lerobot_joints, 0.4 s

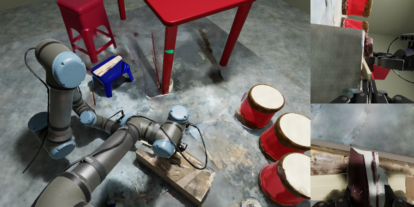R joints -56 -104 -104 -65 91 0, 515 -109 129, -2 -1 -100, 56 -83 0, 51. L joints -73 -117 -153 -64 -19 -302, 413 26 105, 57 -81 15, 2 20 98, 6. Camera 260 -400 1034, 29 51 -81, 87 -49 0
{"right_j1.pos": -55.6, "right_j2.pos": -103.7, "right_j3.pos": -104.0, "right_j4.pos": -65.4, "right_j5.pos": 91.0, "right_j6.pos": 0.0, "right_grip.pos": 58, "left_j1.pos": -73.5, "left_j2.pos": -117.1, "left_j3.pos": -153.0, "left_j4.pos": -64.0, "left_j5.pos": -18.8, "left_j6.pos": -301.8, "left_grip.pos": 7}

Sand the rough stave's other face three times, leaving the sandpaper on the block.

{"right_j1.pos": -55.7, "right_j2.pos": -103.9, "right_j3.pos": -103.7, "right_j4.pos": -65.5, "right_j5.pos": 90.9, "right_j6.pos": -0.4, "right_grip.pos": 13, "left_j1.pos": -73.5, "left_j2.pos": -117.7, "left_j3.pos": -152.9, "left_j4.pos": -63.4, "left_j5.pos": -18.8, "left_j6.pos": -301.8, "left_grip.pos": 0}
